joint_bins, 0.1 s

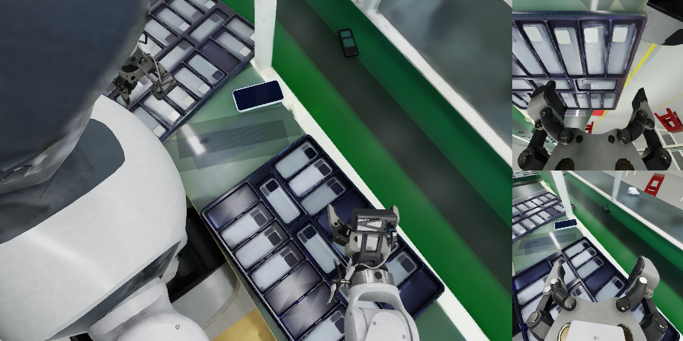R joints -9 2 -9 -117 -27 -23 -7, 405 -230 253, 57 75 -33, 80 -59 5, 120. L joints 88 28 -52 -141 37 -15 -36, 162 362 131, 0 1 -100, -96 -27 0, 120. Camera 157 -210 889, 16 25 -96, 83 -56 0

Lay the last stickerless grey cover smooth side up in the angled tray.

done
